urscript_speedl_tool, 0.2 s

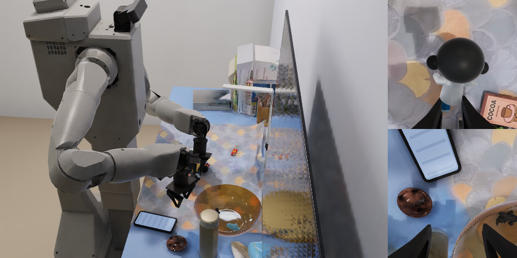R -47 1166 1219, 1 100 0, 59 0 81, 55. L 17 1241 1471, -8 94 -34, -97 0 23, 20. Camera 1304, 0 56 83, 100 0 0

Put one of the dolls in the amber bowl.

speedl(in_tool([0.000, 0.000, 0.000, 0.00, 0.00, 0.00]), a=5) # right
rq_move(97) # right
speedl(in_tool([0.016, -0.008, -0.012, -0.03, 0.04, 0.04]), a=5) # left
rq_move(255) # left
